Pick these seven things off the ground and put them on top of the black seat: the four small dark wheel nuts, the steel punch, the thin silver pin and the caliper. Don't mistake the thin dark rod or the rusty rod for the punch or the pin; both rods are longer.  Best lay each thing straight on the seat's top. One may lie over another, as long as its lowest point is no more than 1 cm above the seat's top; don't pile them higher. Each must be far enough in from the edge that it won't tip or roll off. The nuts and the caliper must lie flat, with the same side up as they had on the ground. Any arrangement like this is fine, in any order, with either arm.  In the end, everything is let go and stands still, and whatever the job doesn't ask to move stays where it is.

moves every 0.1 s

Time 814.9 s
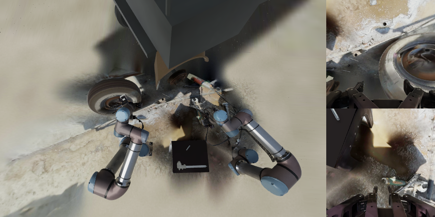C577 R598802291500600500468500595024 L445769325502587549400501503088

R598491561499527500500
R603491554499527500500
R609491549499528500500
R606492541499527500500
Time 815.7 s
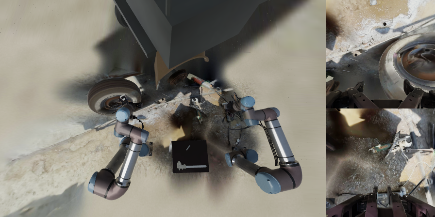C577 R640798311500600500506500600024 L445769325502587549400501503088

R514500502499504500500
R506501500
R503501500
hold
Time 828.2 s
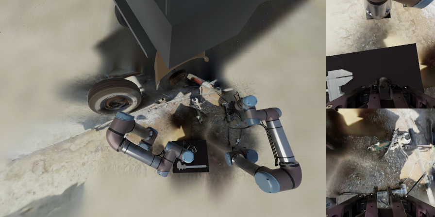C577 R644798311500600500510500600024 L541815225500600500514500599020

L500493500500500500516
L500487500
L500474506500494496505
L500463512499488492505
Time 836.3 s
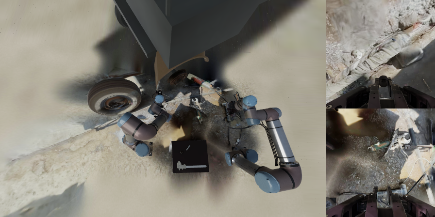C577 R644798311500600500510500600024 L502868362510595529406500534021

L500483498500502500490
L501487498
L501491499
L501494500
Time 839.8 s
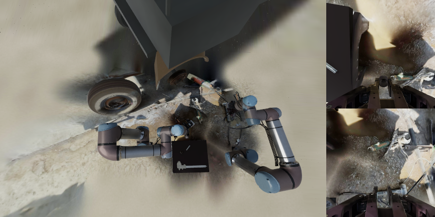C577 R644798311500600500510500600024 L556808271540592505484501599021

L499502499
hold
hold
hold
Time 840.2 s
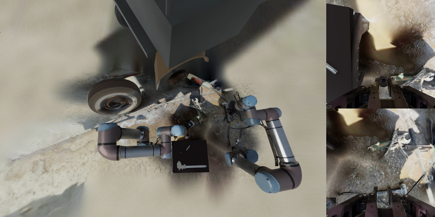C577 R644798311500600500510500600024 L556809270540592505484501599021

L511500489500505501490
L538499459500515503490
L570500415501529506490
L565500421501527505490
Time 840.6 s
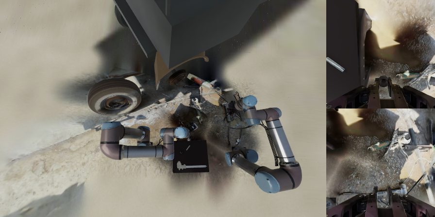C577 R644798311500600500510500600024 L564809262538593502495500600021

L579504388501535506490
L558504412501527505490
L560508393501530505490
L549509403501526505490
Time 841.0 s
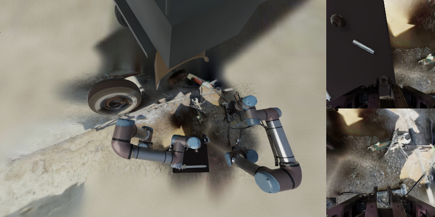C577 R644798311500600500510500600024 L579810238533594494520500598021

L536508424501520504490
L523505449500513502490
L513503471500507501490
L506501486500504501490
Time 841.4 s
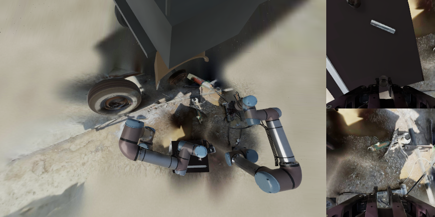C577 R644798311500600500510500600024 L586812224529595490533500595021

L504500493
L502500497
L501500499
hold
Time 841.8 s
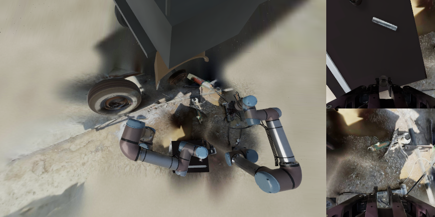C577 R644798311500600500510500600024 L586812222529595490534500594021

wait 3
L501505500
L503509500
L503510499
L502509499
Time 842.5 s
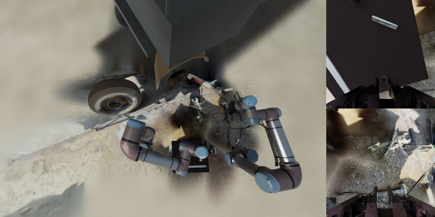C577 R644798311500600500510500600024 L587813222529595489534500594021

L501506500500500500514
L501504500500500500514
L500502500500500500514
L500502500500500500514
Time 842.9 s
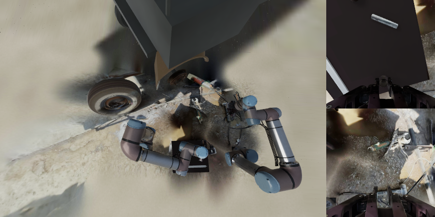C577 R644798311500600500510500600024 L587814222529595489534500594029

L500501500500500500514
hold
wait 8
L500493500
L500487500
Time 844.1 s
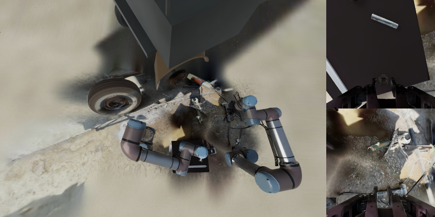C577 R644798311500600500510500600024 L587814222528595490534500594035

L500477501499497496505
L499469503498495492505
L499463505496493488505
L498460506496492485505
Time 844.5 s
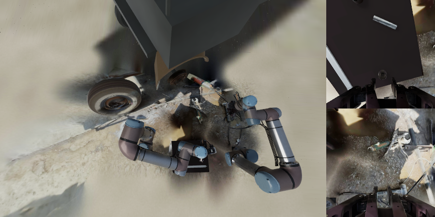C577 R644798311500600500510500600024 L587808223534594489531500595039

L498469505496493488500
L499478503498495492500
L499487502498497495500
L499493501
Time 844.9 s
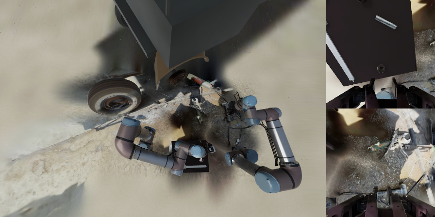C577 R644798311500600500510500600024 L587802224541590489527500596040

L500496500
L500498500
hold
hold
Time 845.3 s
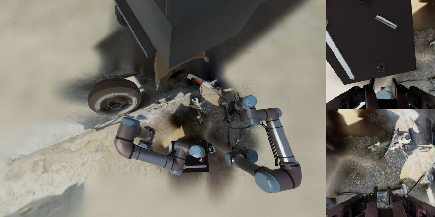C577 R644798311500600500510500600024 L587801224542590488526500597040

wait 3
L501502504
L504506516499497499500
L508512534498493498500
L511520557497489496500
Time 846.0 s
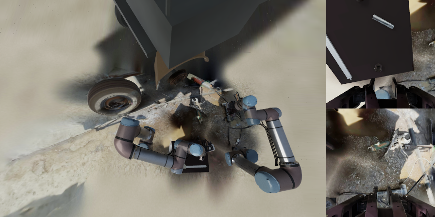C577 R644798311500600500510500600024 L588802227544589488524501597040

L512528581495484494500
L508535606494480492500
L500540628493477490500
L497532604495481492500
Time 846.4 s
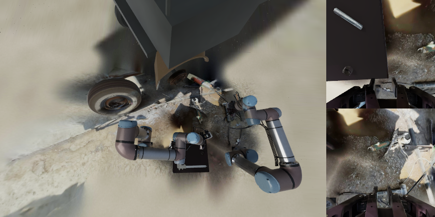C577 R644798311500600500510500600024 L590809251551586491509505600040

L485534616495480490500
L471536627496478489500
L473529603497482491500
L458531616498479489500
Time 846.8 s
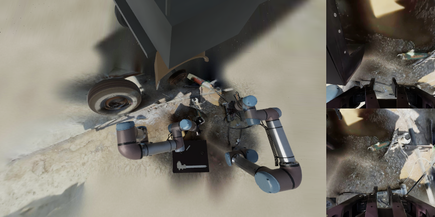C577 R644798311500600500510500600024 L586817279559581497492509599040

L441532624499477488500
L449525599500481490500
L433527605501479489500
L418526605502478489500
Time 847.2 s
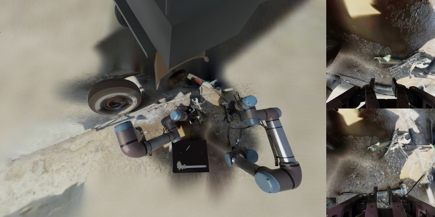C577 R644798311500600500510500600024 L574824305566575508476511596040

L432521582502483491500
L419520582503481490500
L412519575504481490500
L405518571504481490500
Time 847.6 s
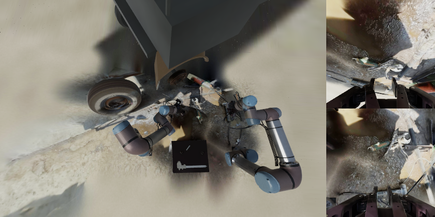C577 R644798311500600500510500600024 L557828324569570519463511592040

L406516562505482491500
L417513549504484493500
L437510534504488495500
L458506521502492497500
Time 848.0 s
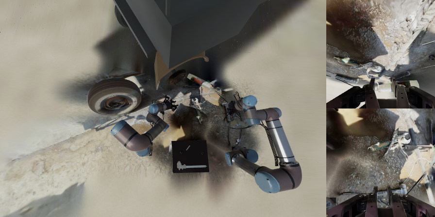C577 R644798311500600500510500600024 L535831340570563532450511586040

L476504511501496498500
L488503506
L494502503
L497502501
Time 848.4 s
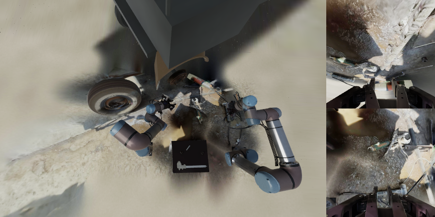C577 R644798311500600500510500600024 L530832342570562535448511585040

L499502501
hold
hold
hold
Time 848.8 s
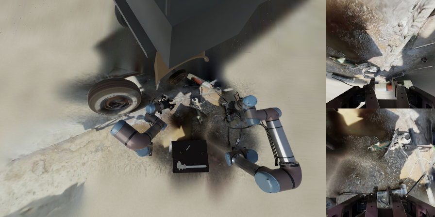C577 R644798311500600500510500600024 L530832342570562535448512585040

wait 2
L501502507501498501500
L502509526502495501500
L502522552504490502500
L499538578506484502500
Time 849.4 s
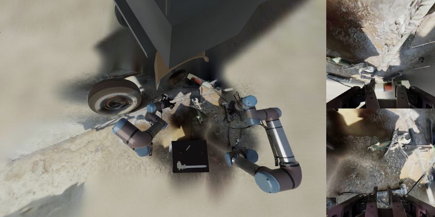C577 R644798311500600500510500600024 L531834345569562537446510584040

L494555599507480502500
L488569609508477503500
L488557586506481502500
L484561580506482502500
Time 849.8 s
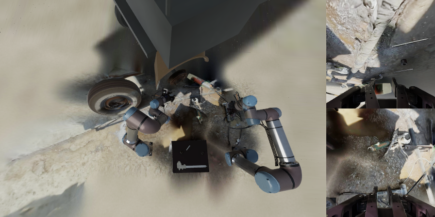C577 R644798311500600500510500600024 L530847369561561551433504574040

L482558568505483501500
L483550555504486501500
L487536538503490501500
L491523523502494500500
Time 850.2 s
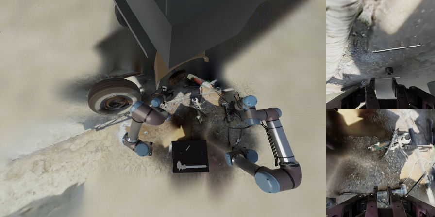C577 R644798311500600500510500600024 L526860385552559561424501564040

L495512512501497500500
L497506506
L498503503
L499501502
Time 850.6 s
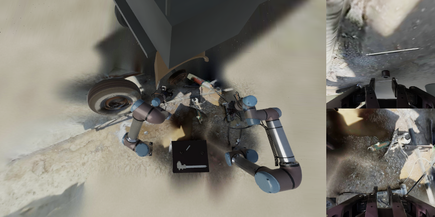C577 R644798311500600500510500600024 L525863387551559563422500563040

hold
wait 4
L501503504
L502507509
L503509513
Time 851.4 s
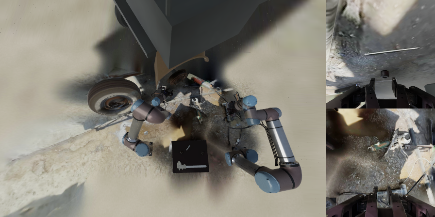C577 R644798311500600500510500600024 L525863388551559563422500563040

L505513514
L506515514
L506513510
L504510507
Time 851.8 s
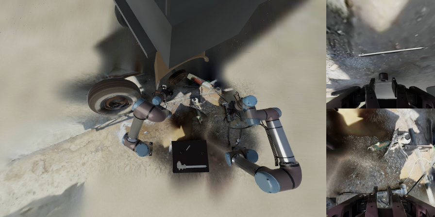C577 R644798311500600500510500600024 L526866391551559563422500563040

L503506504
L502504502500500500460
L501502501500500500460
L501501500500500500460
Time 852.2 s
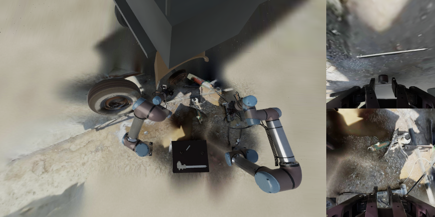C577 R644798311500600500510500600024 L527867392551559563422500563035

hold
L500500500500500500470
L500500500500500500480
L500500500500500500481
L500500500500500500481
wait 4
L498496497
L496492495
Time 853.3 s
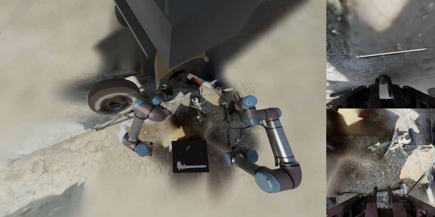C577 R644798311500600500510500600024 L527868392551559563422500563020

L493479478505502496490
L491466462510504492490
L493468465510504492490
L495475472508503494490
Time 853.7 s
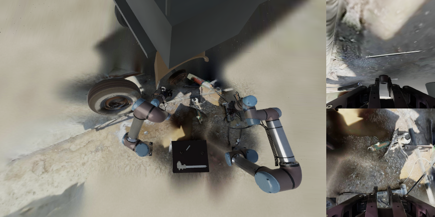C577 R644798311500600500510500600024 L525862386555553565424500564020

L497484483505502496490
L499491491503501498490
L499494496
L500496498
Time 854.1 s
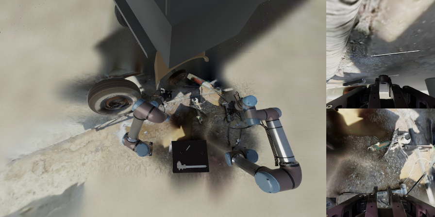C577 R644798311500600500510500600024 L524860383557550565424500565020

L500497499
L500498500
hold
hold
